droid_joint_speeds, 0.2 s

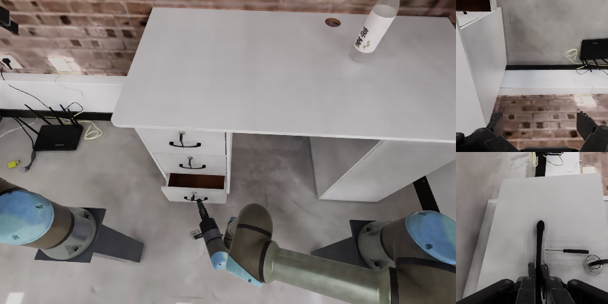R joints 165 26 53 -240 -138 106, 229 142 -565, 88 42 -22, 20 10 97, 9. L joints 72 -127 111 -103 -81 -16, 373 540 228, 48 1 -87, -2 100 1, 88. Camera -112 -15 560, 49 2 -87, 5 -100 0

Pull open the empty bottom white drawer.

[0.50, -0.03, 0.03, 0.24, -0.46, 0.31, 1.00, 0.00, 0.00, 0.00, 0.00, 0.00, 0.00, 0.00]
